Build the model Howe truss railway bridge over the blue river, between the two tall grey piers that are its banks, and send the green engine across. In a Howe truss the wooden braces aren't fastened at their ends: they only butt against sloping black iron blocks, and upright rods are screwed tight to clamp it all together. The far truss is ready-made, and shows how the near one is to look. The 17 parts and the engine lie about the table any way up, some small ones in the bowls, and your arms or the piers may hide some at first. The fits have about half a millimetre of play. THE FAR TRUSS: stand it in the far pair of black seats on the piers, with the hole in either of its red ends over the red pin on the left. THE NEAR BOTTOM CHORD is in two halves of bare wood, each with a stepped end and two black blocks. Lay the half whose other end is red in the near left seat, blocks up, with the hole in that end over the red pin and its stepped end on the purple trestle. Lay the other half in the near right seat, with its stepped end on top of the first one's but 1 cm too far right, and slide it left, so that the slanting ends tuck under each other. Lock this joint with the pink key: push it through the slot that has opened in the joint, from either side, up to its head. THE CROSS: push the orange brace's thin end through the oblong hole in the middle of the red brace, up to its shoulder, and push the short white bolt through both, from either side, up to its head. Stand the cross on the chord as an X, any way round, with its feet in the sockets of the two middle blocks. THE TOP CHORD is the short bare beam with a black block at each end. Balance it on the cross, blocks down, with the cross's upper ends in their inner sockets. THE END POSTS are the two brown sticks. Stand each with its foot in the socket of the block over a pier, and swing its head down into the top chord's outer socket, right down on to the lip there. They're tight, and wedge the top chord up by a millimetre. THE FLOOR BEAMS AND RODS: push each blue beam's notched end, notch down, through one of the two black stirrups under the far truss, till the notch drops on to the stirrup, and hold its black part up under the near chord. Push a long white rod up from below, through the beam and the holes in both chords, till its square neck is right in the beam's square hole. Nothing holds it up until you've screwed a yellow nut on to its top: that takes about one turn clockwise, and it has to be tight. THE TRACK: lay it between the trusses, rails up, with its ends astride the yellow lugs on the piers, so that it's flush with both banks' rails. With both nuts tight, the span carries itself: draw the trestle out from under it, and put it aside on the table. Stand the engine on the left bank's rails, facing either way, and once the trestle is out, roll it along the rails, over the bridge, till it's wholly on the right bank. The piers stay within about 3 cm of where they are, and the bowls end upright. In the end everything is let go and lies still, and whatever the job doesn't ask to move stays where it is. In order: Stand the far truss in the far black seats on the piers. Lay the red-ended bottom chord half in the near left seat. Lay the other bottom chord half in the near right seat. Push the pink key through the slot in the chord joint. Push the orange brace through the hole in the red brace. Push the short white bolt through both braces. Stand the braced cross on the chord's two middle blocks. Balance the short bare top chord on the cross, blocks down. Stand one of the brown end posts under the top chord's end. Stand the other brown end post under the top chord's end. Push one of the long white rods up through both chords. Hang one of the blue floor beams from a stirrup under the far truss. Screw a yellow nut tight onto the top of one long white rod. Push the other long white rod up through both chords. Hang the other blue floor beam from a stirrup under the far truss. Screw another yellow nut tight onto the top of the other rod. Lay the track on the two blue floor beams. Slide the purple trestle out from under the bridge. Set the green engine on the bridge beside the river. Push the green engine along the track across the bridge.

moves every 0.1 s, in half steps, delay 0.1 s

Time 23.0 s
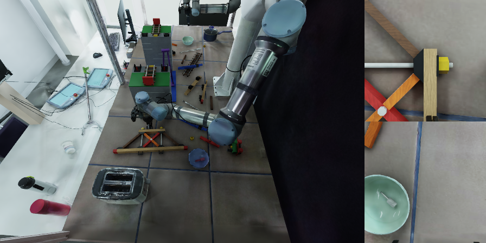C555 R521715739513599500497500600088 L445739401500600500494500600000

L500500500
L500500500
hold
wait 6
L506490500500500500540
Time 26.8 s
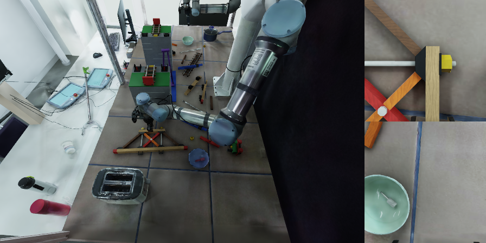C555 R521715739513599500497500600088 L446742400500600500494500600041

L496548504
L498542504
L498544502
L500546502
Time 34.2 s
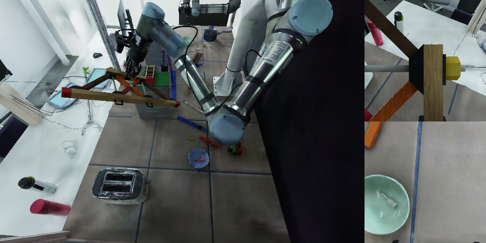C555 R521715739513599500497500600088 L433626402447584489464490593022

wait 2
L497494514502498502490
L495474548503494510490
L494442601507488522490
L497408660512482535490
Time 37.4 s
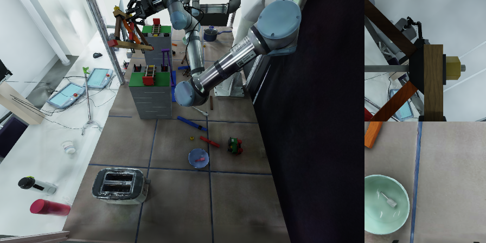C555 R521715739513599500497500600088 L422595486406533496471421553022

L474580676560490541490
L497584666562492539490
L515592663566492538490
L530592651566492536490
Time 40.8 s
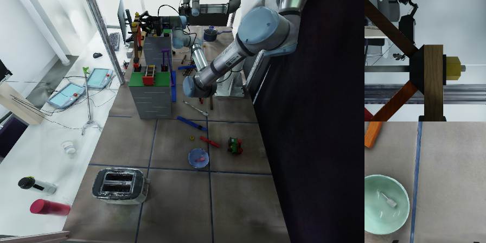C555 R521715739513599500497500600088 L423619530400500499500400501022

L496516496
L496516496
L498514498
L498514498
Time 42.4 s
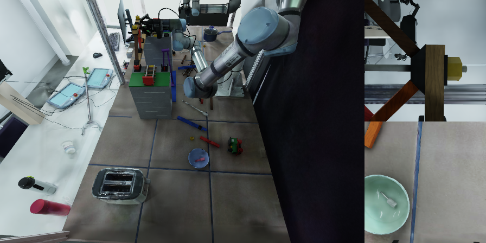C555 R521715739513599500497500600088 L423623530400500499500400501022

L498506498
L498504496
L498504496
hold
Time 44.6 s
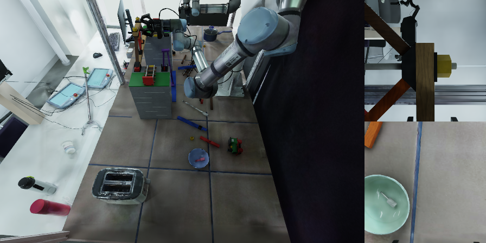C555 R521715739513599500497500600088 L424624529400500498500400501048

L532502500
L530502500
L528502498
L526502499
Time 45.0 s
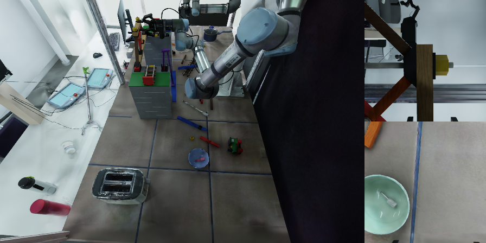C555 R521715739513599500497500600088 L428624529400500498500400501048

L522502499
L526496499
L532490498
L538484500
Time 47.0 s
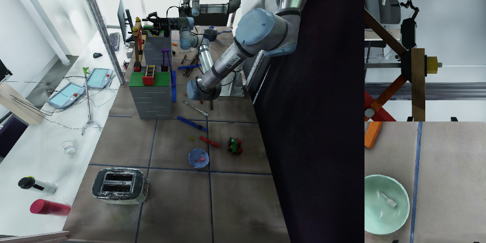C555 R521715739513599500497500600088 L436622529400502499498400502048

L636694462476532429500
L622668463479528437500
L655682443476530429500
L668672429476528429500
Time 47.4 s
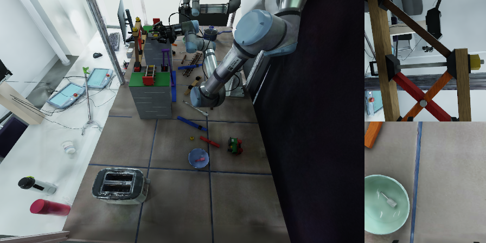C555 R521715739513599500497500600088 L447640526403524508477403511048

L654646431481524437500
L617604445485516455500
L576564464490510470500
L543532480495506484500
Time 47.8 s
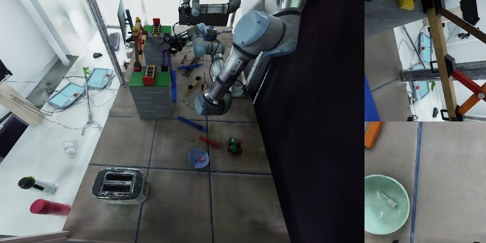C555 R521715739513599500497500600088 L466659518415550514454414522048

L522516491498502492500
L510506495
L504504498
hold
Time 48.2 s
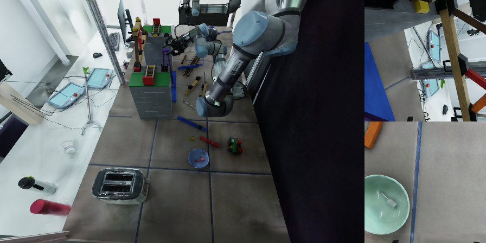C555 R521715739513599500497500600088 L469661517417553515451416524048

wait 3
L508514502500502496500
L532556502499502484500
L574618502498504464500
L628684495497506442500
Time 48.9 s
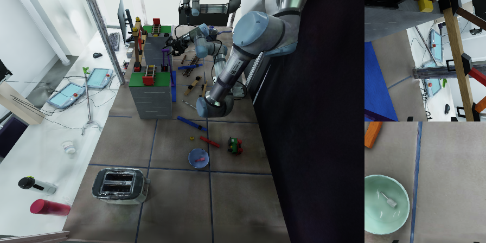C555 R521715739513599500497500600088 L470663517418555515449418524048

L685740482496504422500
L661700481496504434500
L702720465494500422500
L653658470493500442500
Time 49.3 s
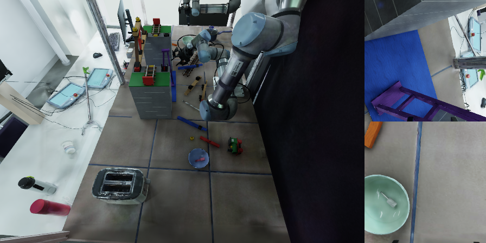C555 R521715739513599500497500600088 L490690516439577516427437527048

L698676453490496430500
L735684433486492421500
L697646441488492435500
L720644428484490429500
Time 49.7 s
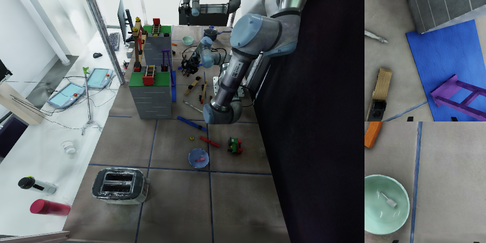C555 R521715739513599500497500600088 L511709511460591512413458528048

L722626422482488431500
L675592436485490447500
L663576437485490451500
L625552449488492463500
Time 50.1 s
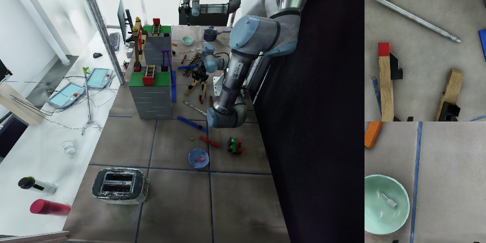C555 R521715739513599500497500600088 L538726501489599504404488525048

L586534463491494474500
L555520477495496484500
L529510488498498492500
L514504495
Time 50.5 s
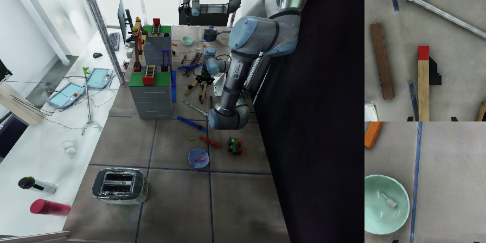C555 R521715739513599500497500600088 L548730497498600500403498523048

L506502498
hold
hold
hold
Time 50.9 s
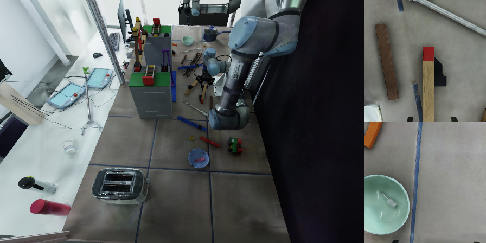C555 R521715739513599500497500600088 L549731497500600500403500523048

hold
L500512498500500500494
L500522494500500500494
L497534490500500500494
L497538488
L497542486
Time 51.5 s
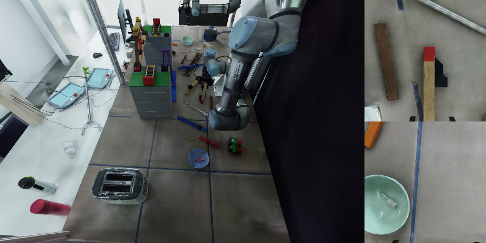C555 R521715739513599500497500600088 L549732496500600500403500523042

L497544486
L497546484
L497548484
L497550484
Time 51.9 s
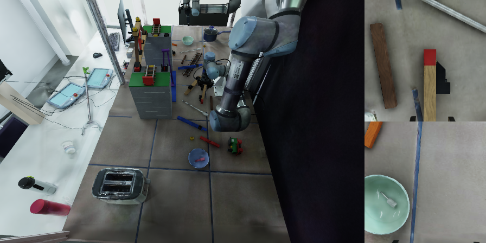C555 R521715739513599500497500600088 L549737495500600501403500523042

L497542486
L497544488
L497544490
L498548492
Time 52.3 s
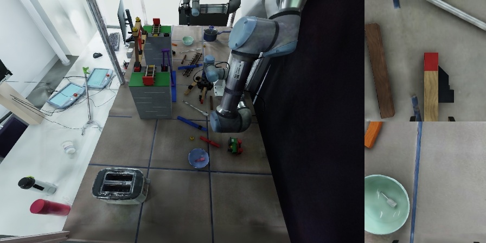C555 R521715739513599500497500600088 L549743493500600501403500523042

L498542494
L498544496
L498546496
L498536496
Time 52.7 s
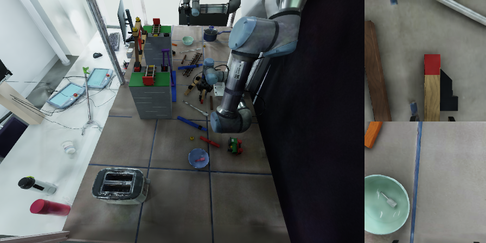C555 R521715739513599500497500600088 L549748493500600501403500523042

L500534498
L500530498
L500524498
L498516498
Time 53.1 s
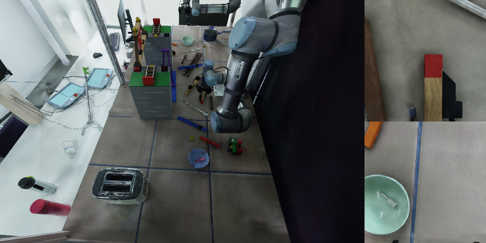C555 R521715739513599500497500600088 L549751493500600501403500523042

L498510498
L498506498
L498504498
hold
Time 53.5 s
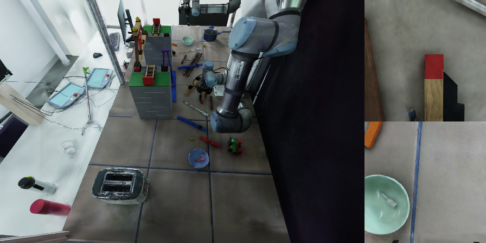C555 R521715739513599500497500600088 L549753493500600501403500523042

L498502498498500500460
L500502500500500500460
L500502500500500500460
hold
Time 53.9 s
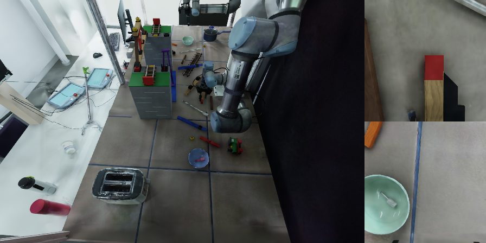C555 R521715739513599500497500600088 L548753492500600500403500523034

L500500500500500500474
L500500502500500500479
L500500500500500500479
L500500500500500500479
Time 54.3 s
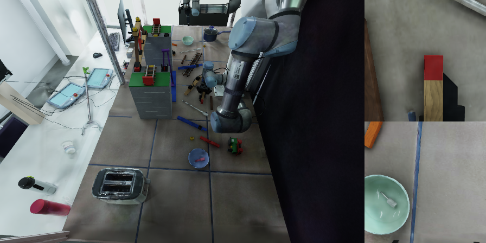C555 R521715739513599500497500600088 L548753493500600500403500523021

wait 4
L500488500
L500476500
L500476500
L500464502
L498460502
L498454502
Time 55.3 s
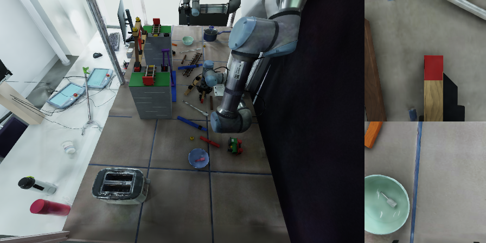C555 R521715739513599500497500600088 L549750492500600500403500523021

L498450502
L500456502
L500454502
L500454502
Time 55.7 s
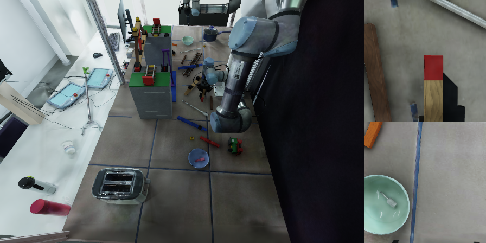C555 R521715739513599500497500600088 L548745492500600500403500523021

L500452502
L500454502
L500464502
L500474502
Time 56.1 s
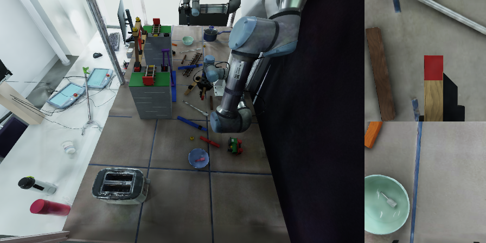C555 R521715739513599500497500600088 L549741492500600500403500523021

L498484502
L498490502
L498494502
hold
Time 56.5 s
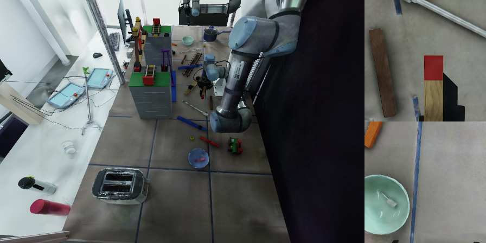C555 R521715739513599500497500600088 L548738492500600500403500523021

hold
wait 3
L498492500502502500490
L490462505504510498490
L482418507510520495490
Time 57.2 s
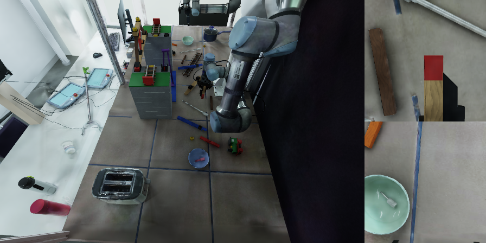C555 R521715739513599500497500600088 L548737493500600501403500523021

L472364510516532493490
L468314510524546493490
L470274504530556492490
L478248495534564494490
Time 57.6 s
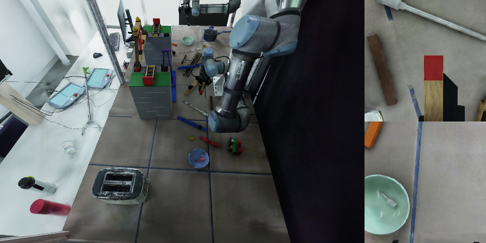C555 R521715739513599500497500600088 L545724494503600506406500534021

L486300493528550496490
L495296484530554500490
L505302476530554502490
L512302471530554504490
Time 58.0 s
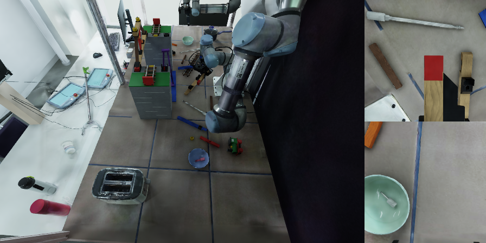C555 R521715739513599500497500600088 L543694493508598519418495557021

L518320469528550506490
L519360473522540505490
L515406479516528505490
L511446487510516503490
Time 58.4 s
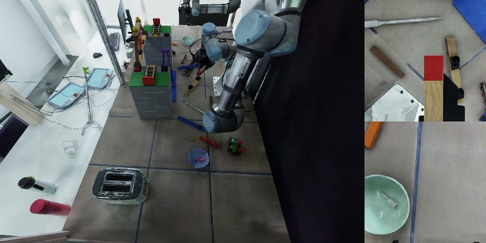C555 R521715739513599500497500600088 L545674490510595528431487571021

L506472492504508502490
L504486496
L502494496
L502496498
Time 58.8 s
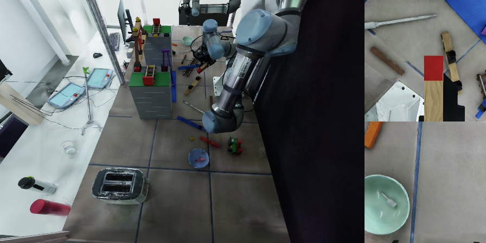C555 R521715739513599500497500600088 L545671489511595530434485573021

hold
hold
hold
L500478508506506502490
